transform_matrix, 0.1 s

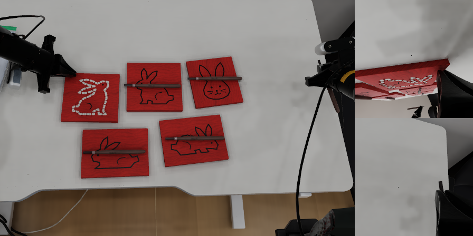R 433 -463 98, 67 -2 -74, 15 -98 16, 7. L 451 180 26, 6 -62 -78, 99 -3 11, 0. Camera 0 -5 851, 37 -10 -92, -4 -100 9
right matrix: 0.726 0.147 0.672 0.433 0.219 -0.975 -0.024 -0.463 0.652 0.165 -0.740 0.098; gripper: 0.007
left matrix: 0.093 0.994 0.065 0.451 0.787 -0.034 -0.617 0.180 -0.610 0.108 -0.785 0.026; gripper: 0.000

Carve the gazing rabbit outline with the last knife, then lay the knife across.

right matrix: 0.723 0.285 0.629 0.447 0.407 -0.912 -0.054 -0.441 0.559 0.295 -0.775 0.102; gripper: 0.000
left matrix: 0.090 0.994 0.063 0.449 0.794 -0.033 -0.607 0.181 -0.601 0.105 -0.793 0.021
